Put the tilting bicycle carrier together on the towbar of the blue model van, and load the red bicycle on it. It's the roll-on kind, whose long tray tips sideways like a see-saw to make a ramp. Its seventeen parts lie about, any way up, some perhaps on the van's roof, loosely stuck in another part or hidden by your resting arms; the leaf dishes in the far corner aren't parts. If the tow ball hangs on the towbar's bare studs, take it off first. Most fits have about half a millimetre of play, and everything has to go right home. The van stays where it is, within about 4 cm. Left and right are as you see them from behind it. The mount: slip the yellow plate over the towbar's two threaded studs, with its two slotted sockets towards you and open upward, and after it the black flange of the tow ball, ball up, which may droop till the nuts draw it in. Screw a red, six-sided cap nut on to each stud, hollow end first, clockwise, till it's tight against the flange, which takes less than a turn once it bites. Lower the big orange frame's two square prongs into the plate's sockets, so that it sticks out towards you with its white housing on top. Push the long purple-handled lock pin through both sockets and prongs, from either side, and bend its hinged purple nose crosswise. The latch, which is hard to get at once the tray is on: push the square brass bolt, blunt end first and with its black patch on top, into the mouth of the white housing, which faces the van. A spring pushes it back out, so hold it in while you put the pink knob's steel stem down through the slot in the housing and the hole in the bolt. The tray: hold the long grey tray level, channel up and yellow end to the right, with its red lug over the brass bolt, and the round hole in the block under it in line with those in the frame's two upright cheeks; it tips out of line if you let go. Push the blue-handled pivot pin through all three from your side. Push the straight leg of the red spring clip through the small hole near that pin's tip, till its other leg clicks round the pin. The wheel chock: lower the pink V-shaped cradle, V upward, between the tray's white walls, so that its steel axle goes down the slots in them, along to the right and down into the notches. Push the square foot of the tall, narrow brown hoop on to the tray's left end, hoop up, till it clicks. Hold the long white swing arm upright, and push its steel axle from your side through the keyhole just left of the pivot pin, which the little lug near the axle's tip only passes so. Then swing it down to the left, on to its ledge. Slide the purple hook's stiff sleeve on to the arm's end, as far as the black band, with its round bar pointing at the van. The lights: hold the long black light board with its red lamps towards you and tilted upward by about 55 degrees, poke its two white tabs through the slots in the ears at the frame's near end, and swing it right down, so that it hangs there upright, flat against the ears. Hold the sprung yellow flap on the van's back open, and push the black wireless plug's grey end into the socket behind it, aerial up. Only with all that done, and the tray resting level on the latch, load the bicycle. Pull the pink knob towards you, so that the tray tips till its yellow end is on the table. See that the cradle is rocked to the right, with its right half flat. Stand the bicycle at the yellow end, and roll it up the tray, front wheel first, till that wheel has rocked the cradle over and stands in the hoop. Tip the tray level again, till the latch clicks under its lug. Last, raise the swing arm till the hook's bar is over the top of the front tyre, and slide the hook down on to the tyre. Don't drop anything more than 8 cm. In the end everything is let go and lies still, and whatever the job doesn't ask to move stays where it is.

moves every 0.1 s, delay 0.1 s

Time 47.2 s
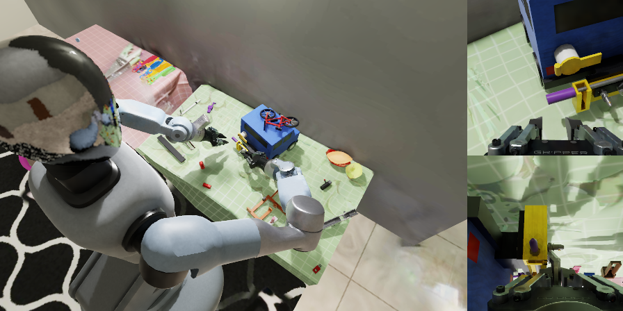C557 R511764429443545568424500435011e547671308 L495762444558573535541511410027e366676427

R502500501
R502500501
R502500501
R502500501
R502500501
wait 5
R502500501500500500514
R502500501500500500508
R501500500500500500505
hold
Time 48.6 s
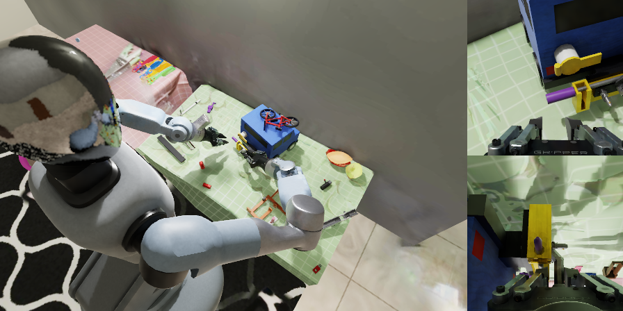C557 R512763429443546568424501435018e547671309 L495762444558573535541511410027e366676427

hold
hold
hold
hold
hold
